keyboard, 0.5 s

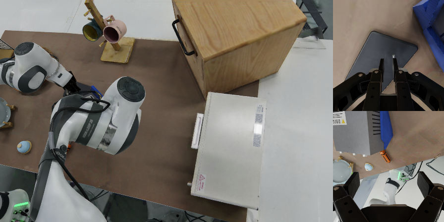R -378 681 217, -64 77 -1, 46 36 -81, 87. L -615 873 477, -1 100 0, 17 0 -99, 18. Camera 924, -17 92 35, 98 18 0

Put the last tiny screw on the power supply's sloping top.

L> a1 f15 s5 q1 x1
